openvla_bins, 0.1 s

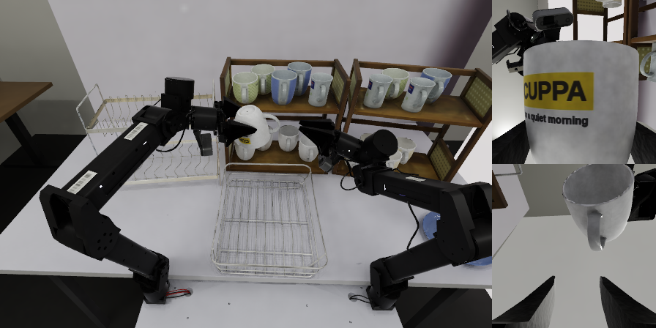R 150 -97 679, -91 -40 -4, -19 52 -84, 38. L 9 -106 662, 97 3 24, -16 -66 74, 75. Camera 704, 0 -76 -65

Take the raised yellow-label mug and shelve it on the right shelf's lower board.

126 134 126 140 128 126 110 128 128 128 128 128 128 101
